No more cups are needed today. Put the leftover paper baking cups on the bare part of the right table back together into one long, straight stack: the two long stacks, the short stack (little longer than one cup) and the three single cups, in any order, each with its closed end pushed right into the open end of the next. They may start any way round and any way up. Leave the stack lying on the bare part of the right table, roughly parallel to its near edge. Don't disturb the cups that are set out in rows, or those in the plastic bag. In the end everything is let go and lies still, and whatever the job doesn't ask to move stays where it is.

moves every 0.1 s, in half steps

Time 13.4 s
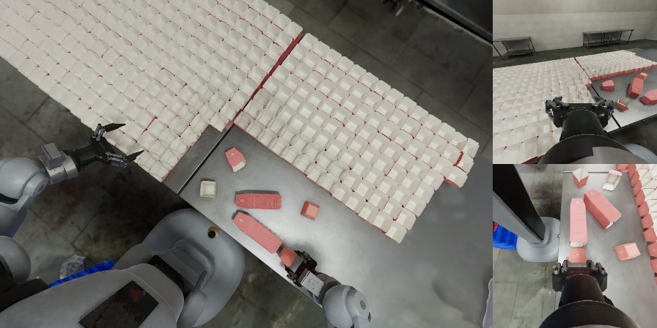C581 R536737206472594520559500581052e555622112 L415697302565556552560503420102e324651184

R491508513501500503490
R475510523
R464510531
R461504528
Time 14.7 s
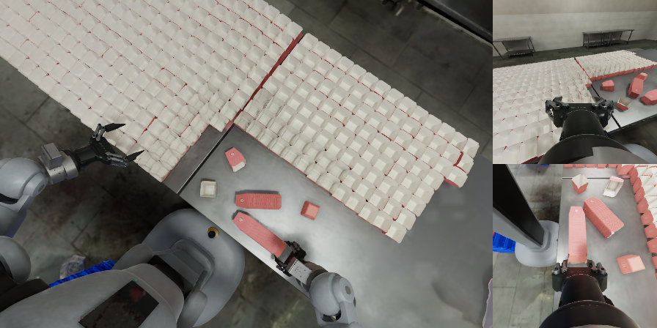C581 R528739213471593521559500581063e557626118 L415697302565556552560503420102e324651184

R501500498500500500519
R503500499500500500506
hold
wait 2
R503486499
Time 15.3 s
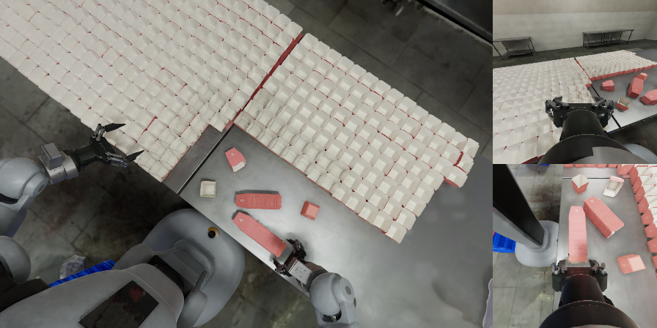C581 R528739212471593521559501581075e556626117 L415697302565556552560503420102e324651184

R506472496
R500448504501496503500
R491432513503494504500
R454442551506484510500
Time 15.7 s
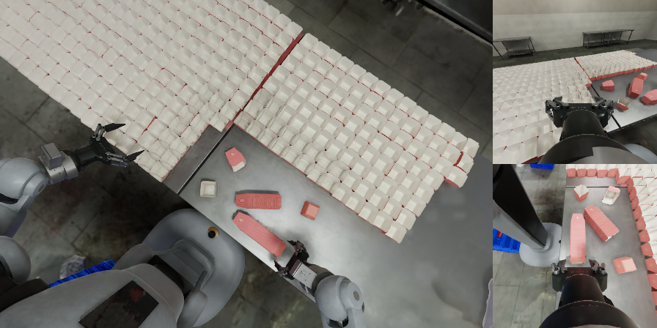C581 R526729213467592520556502583075e557624117 L415697302565556552560503420102e324651184

R418460578508476515500
R399472594510472521500
R403476594510472521500e514570592
R407484596508470520500e505576601
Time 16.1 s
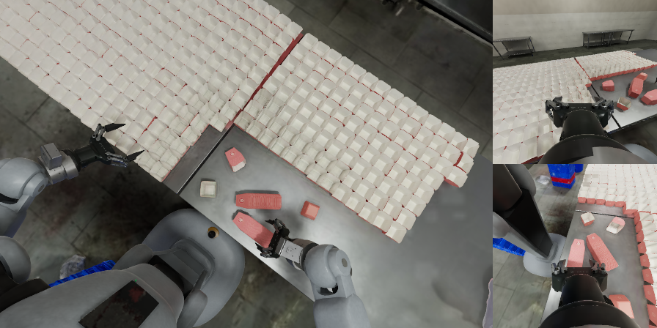C581 R507724230451586517538504592075e560634133 L415697302565556552560503420102e324651184

R402488596509470522500
R403496594509470522500
R406500594509468522500
R404510593507470521500
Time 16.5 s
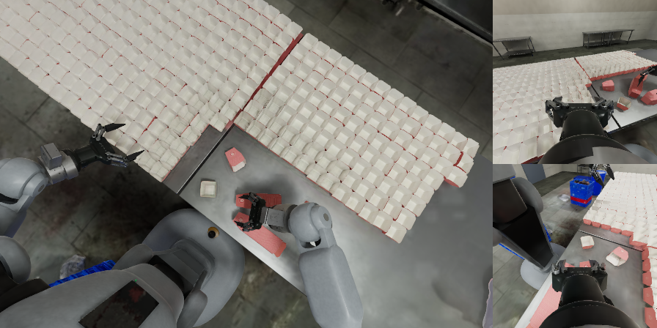C581 R487723249435576509515502599075e558647157 L415697302565556552560503420102e324651184

R405516591508472520500e455564625
R417520570504484511500e457552595
R431522557
R455518531
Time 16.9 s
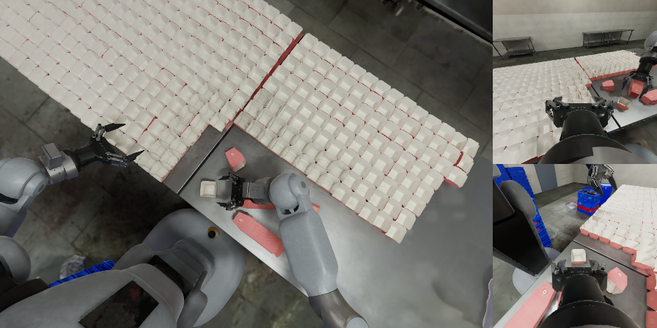C581 R471726262430571504506500600075e551655174 L415697302565556552560503420102e324651184

R471514512
R492508503
R495502502
hold
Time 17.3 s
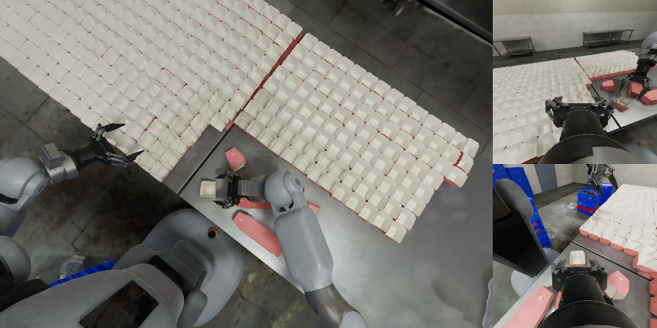C581 R469727263430571504506500600075e549657176 L415697302565556552560503420102e324651184

hold
R487512503
R477524502
R462534499
R457540501
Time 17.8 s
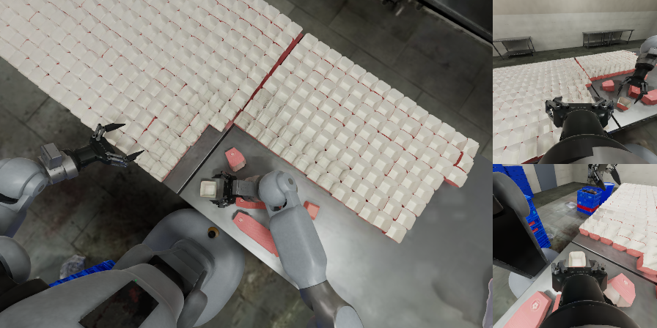C581 R465732264430571504506500600075e547659178 L415697302565556552560503420102e324651184

R469528500
R483516498
R495506502
R496502500
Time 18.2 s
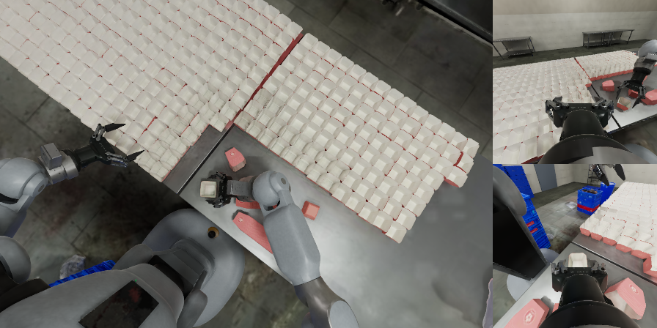C581 R462735263430571504506500600075e545661179 L415697302565556552560503420102e324651184

hold
hold
R497500501502500501469
R498500499500500500469
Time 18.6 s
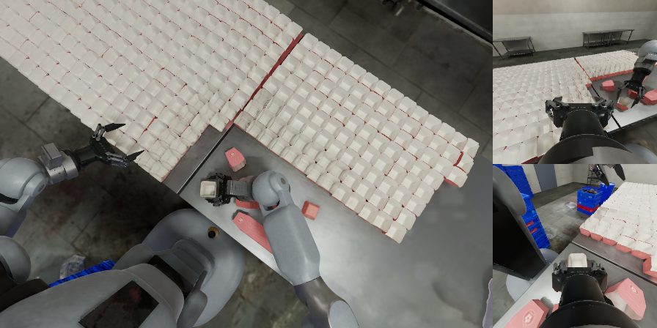C581 R461735264430571504506500600060e545661179 L415697302565556552560503420102e324651184

R498500499500500500477
R500500500500500500493
R500500500500500500493
R500500500500500500493
R500484500
R503468499502498501490
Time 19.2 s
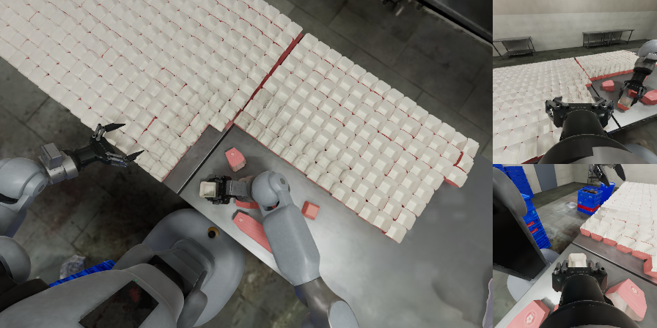C581 R461734263430571503505500600052e547659177 L415697302565556552560503420102e324651184

R535440480530488484490
R565424459557478466490
R583418434563468460490
R585426420559464458490
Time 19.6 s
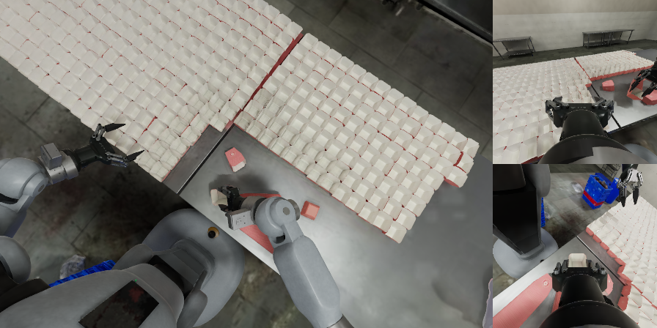C581 R476721255446581522484465592052e556648159 L415697302565556552560503420102e324651184

R596446412554462460490e528434346
R599458406547458461490e508436338
R604474409541458463490
R608482411539458463490
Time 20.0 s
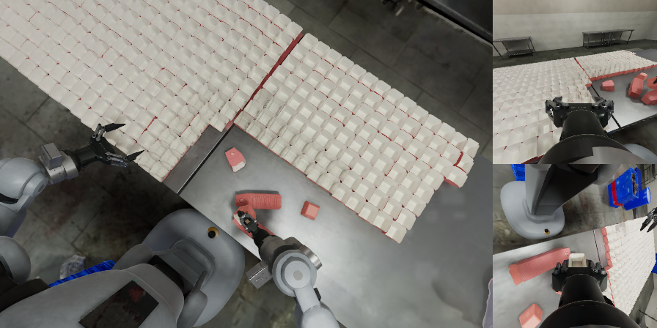C581 R498714238461584537445446564052e558633128 L415697302565556552560503420102e324651184

R606498410532460467490
R600506412529460470490
R594514420526462471490
R588518423523464471490
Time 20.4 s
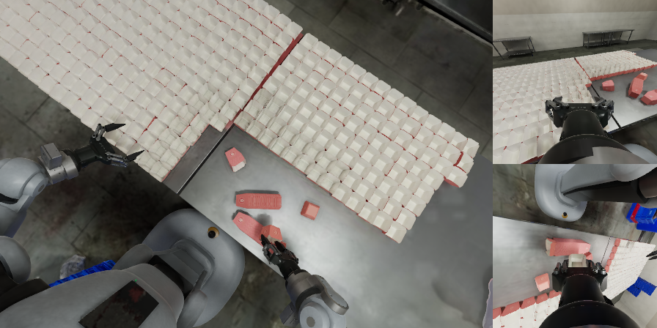C581 R517714223468582547418451529052e551617106 L415697302565556552560503420102e324651184

R584524426521464472490
R586528427522462473490
R588536428526454471490
R590544424528448467490
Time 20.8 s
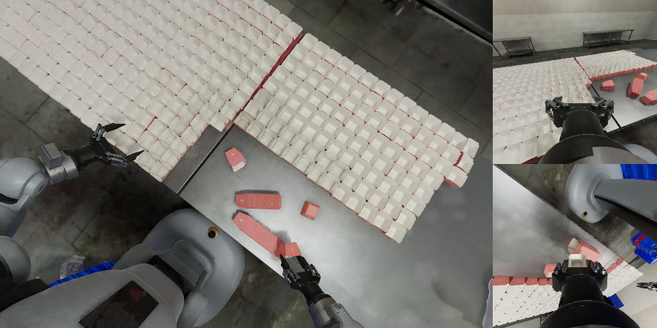C581 R534719210469579553405470489052e546608098 L415697302565556552560503420102e324651184

R575550435529442470490
R564554445528436471490
R536552469526430480490
R513548488522428487490
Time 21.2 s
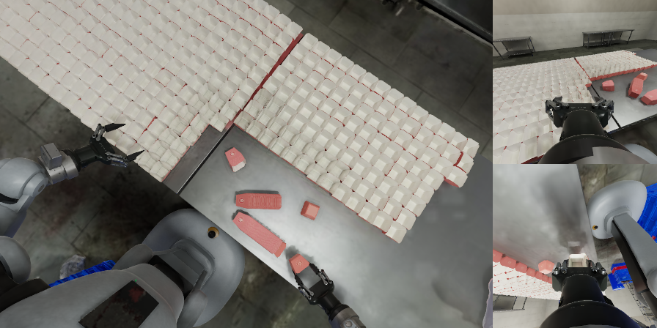C581 R542729200455574550421493439052e548612101 L415697302565556552560503420102e324651184

R492542512519438494490
R486536524516450499490
R491530518509474500490e509560527
R504524511e496538507
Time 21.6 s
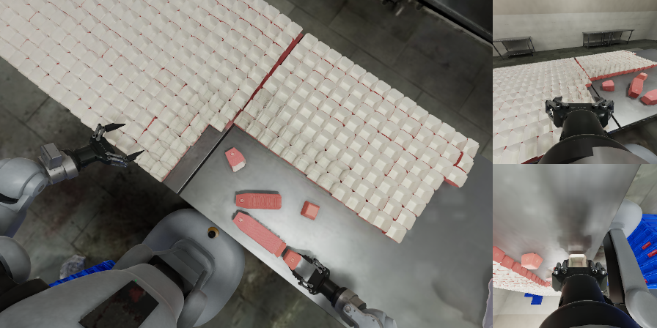C581 R539736203443571542442501419052e552624109 L415697302565556552560503420102e324651184

R504512500
R502504501
hold
hold
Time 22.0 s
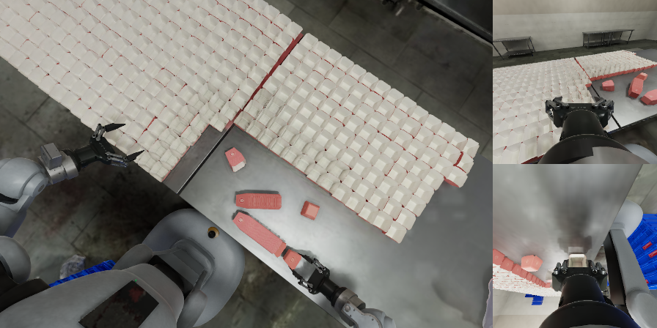C581 R539737203443571542441501419052e552626109 L415697302565556552560503420102e324651184

hold
R495504506
R487510512501498503490
R470510523
R458508530
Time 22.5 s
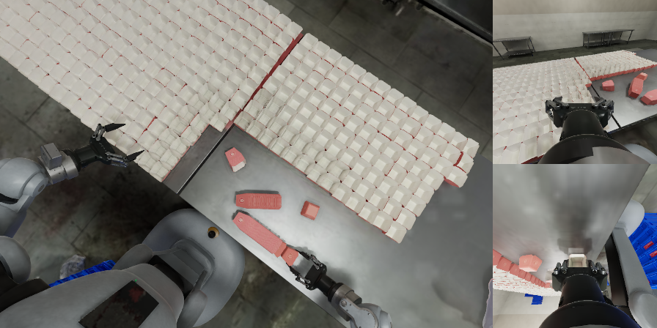C581 R536739207442570542442500419052e552628110 L415697302565556552560503420102e324651184

R458504526
R466502519
R481502511
R486500506
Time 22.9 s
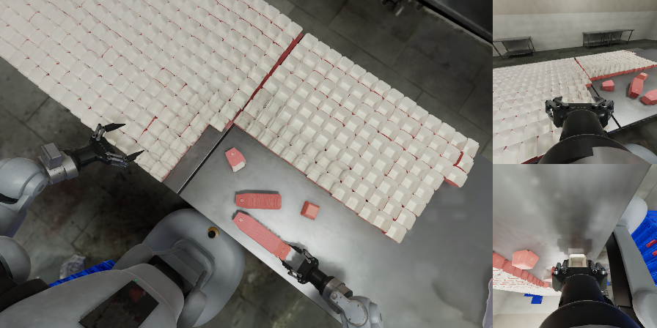C581 R531739210442570542442500419052e552629111 L415697302565556552560503420102e324651184

R492500503
R496500500
hold
hold
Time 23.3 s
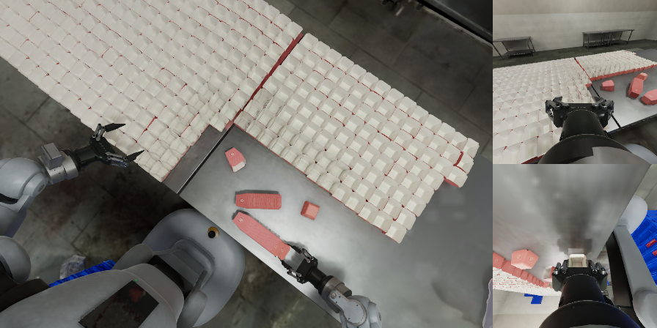C581 R531739210442570542442500419052e552629111 L415697302565556552560503420102e324651184

R498502499500500500524 L500500500500500500474
R498502499500500500524 L500500500500500500474
R498500499500500500519 L500500500500500500481
R498500499500500500506 L500500500500500500495
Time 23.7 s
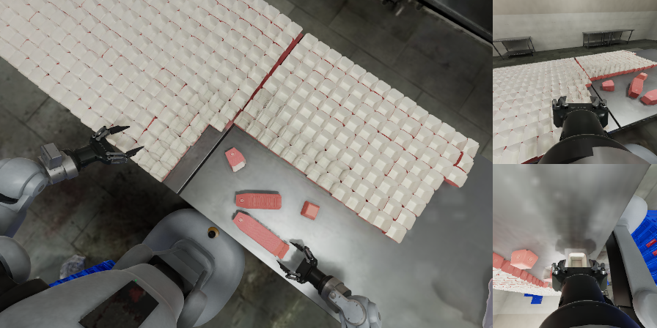C581 R530739210442570542442500419074e552629111 L415697302565556552560503420077e323651184

hold
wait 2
R507486495 L516502495505512503500
R513474491 L531506487513524506500
R523438494 L572522482512548508500
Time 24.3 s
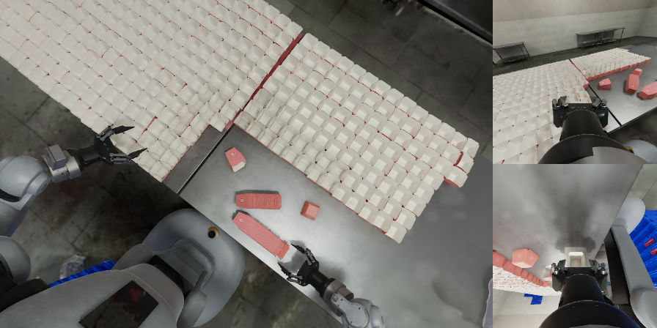C581 R531735208441570541442499419075e552628111 L421697300570555545549510413077e320650192

R528408498 L605536479508568511500e441494679
R503412551497482483500 L615544491504572511500e459498728
R471430597492462471500 L613552494497568510500
R435440642496450469500 L610554504495566509500
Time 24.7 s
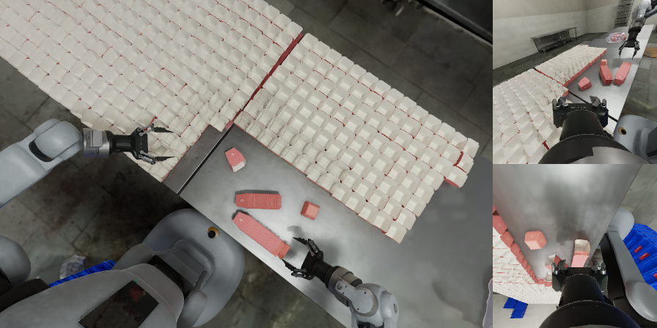C581 R531722218446580526457501410075e555627117 L445705297580559507499513401077e316649233

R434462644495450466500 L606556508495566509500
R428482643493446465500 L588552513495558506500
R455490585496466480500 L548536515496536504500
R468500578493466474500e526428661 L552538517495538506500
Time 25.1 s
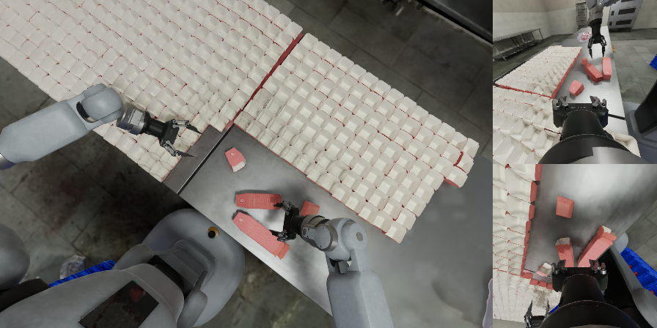C581 R519719241458590508485502401075e563629147 L461713297574562474461508408077e333652267

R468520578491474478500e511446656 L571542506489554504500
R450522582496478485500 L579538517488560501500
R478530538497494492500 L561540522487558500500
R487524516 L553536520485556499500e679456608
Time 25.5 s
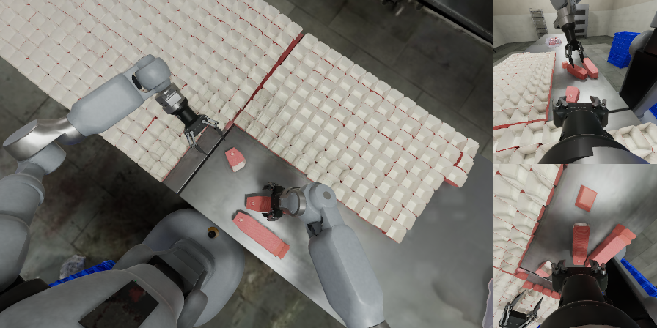C581 R512724253466594502497501400075e564624169 L476719296556557439425503434077e366663283

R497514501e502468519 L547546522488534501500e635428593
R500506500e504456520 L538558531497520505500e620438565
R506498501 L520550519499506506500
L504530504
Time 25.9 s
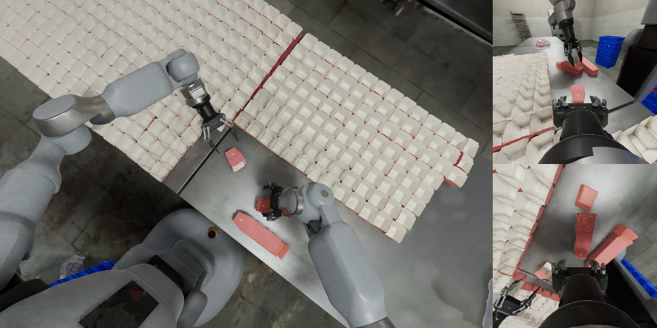C581 R512725253466594501497500400075e564619172 L483727299546555430417500445077e386655295

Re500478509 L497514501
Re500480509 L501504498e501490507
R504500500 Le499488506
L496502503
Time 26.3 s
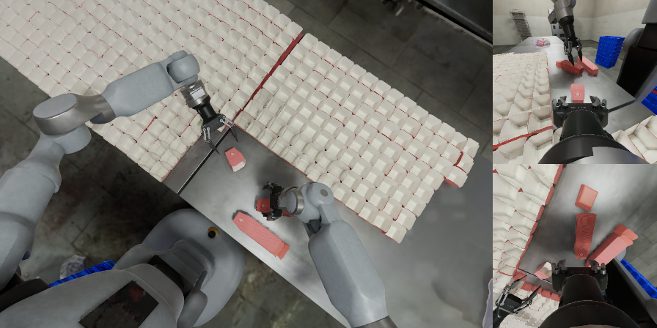C581 R512725253466594501497500400075e564618173 L483728298546555430417500445077e386654295

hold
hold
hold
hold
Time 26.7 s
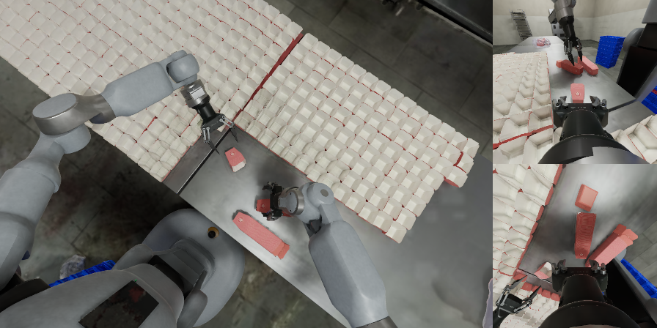C581 R512725253466594501497500400075e564617173 L483728298546555430417500444077e386654295

hold
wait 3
R516496495500502500500
R532492489500504500500
R564486481500508500500
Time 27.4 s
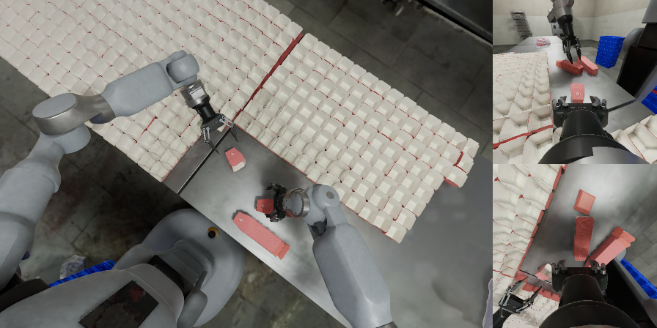C581 R516724251466594502496501400075e565616170 L483729298546555430417500444077e386653296

R582482474500508500500e508452466 Le501478512
R581496476500510500500e505450476 Le500474513
R573508481499508497500 L496504503
R537516485 L500500500
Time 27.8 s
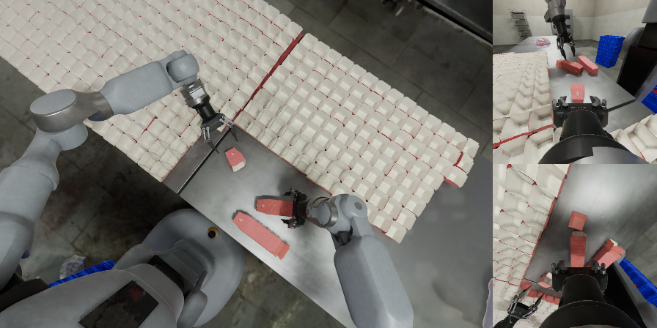C581 R530723247466594504491501400075e566609166 L483728299546555431417500444077e386651297

R513514493
R499510497e498484513 Le502480510
R499506497e498482513 Le502480510
L496502503
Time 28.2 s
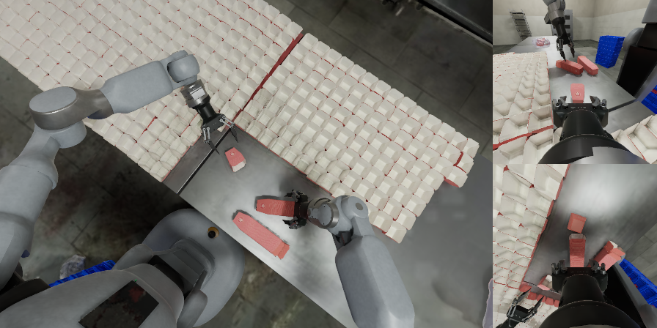C581 R530725247466594504490500400075e565608167 L483728298546555430417500445077e386649298

hold
hold
hold
hold
